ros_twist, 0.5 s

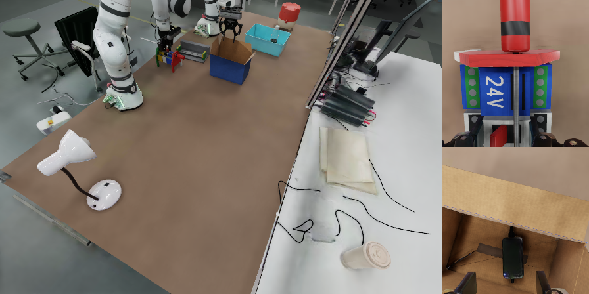R 374 21 247, 6 -19 -98, -95 -31 0, 60. L -28 -92 104, 0 0 -100, -2 -100 0, 45. Camera 844 -1147 858, -21 55 -81, 90 44 6

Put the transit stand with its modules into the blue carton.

right_twist: {linear: {x: 0.008, y: -0.097, z: 0.090}, angular: {x: 0.01, y: 0.00, z: 0.05}}
right_gripper: {position: 0.059}
left_twist: {linear: {x: 0.006, y: 0.006, z: 0.151}, angular: {x: 0.00, y: 0.00, z: 0.00}}
left_gripper: {position: 0.005}
